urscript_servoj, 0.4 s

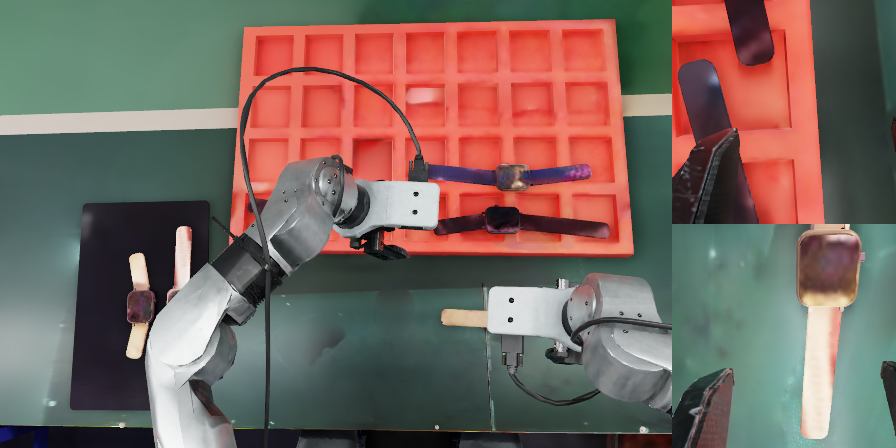R joints -66 -73 63 -37 27 69 57, 214 -168 100, -2 7 -100, 99 -12 -3, 49. L joints -81 34 -71 28 -29 29 -65, 331 -2 93, -7 -52 -85, -100 9 3, 49. Camera 158 9 845, 24 9 -97, 0 -100 -9
servoj([-1.1489, -1.2714, 1.1068, -0.6394, 0.4758, 1.2119, 0.9929]) # right
rq_move(102) # right
servoj([-1.4209, 0.5902, -1.2400, 0.4816, -0.5129, 0.5134, -1.1342]) # left
rq_move(102) # left

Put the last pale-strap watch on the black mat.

servoj([-1.1502, -1.3573, 1.0708, -0.6983, 0.5108, 1.2001, 1.0195]) # right
rq_move(85) # right
servoj([-1.4351, 0.5325, -1.2415, 0.4370, -0.5309, 0.5978, -1.0895]) # left
rq_move(99) # left
